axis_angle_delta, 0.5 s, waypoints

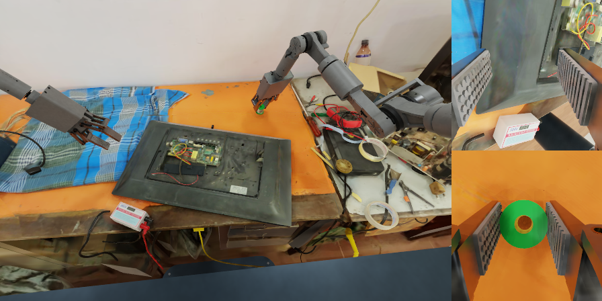R 723 -217 41, 33 12 -94, 34 -94 0, 33. L 511 298 129, -6 -59 -81, -3 -81 59, 51. Base. Head -6 53. Camera 61 -5 634, 60 -6 -80, -10 -100 1

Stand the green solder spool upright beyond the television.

right position: -0.1 -0.1 -1.1; rotation: 0.08 0.60 -0.80 0.3; gripper: 3.0
left rotation: -0.80 -0.12 0.59 0.1; gripper: 5.4
base: 0.0 0.0 0.0
head: 0.0 -0.1
